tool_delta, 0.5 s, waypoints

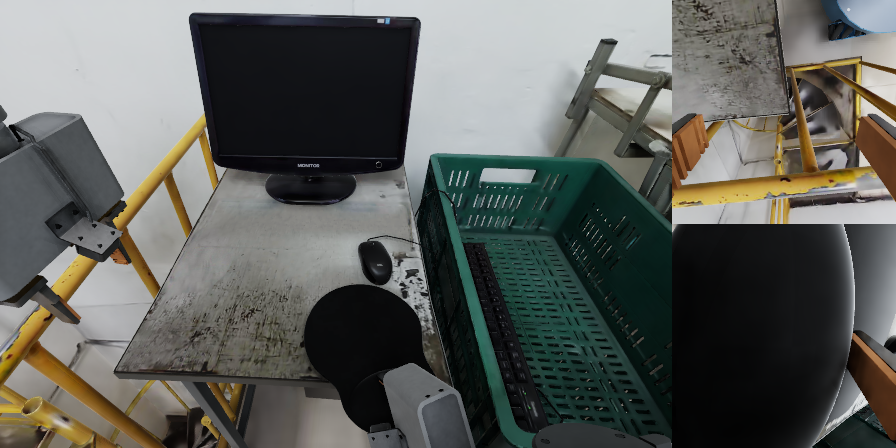R 73 471 166, -24 73 64, -26 -69 68, 56. L -250 261 207, 0 100 1, -17 1 -98, 68. Base. Camera 482, 0 66 75, 100 1 0

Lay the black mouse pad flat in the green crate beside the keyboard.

R500541469500500501449 L500500500500500500499 B500500500
